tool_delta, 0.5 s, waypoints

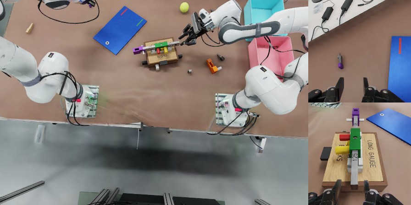R 183 897 616, -70 70 -11, -17 -1 98, 41. L -420 838 868, 0 79 61, 87 31 -39, 36. Camera 1035, 0 98 22, 100 0 0

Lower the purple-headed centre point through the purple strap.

R500500500500500500499 L486462561495516475501
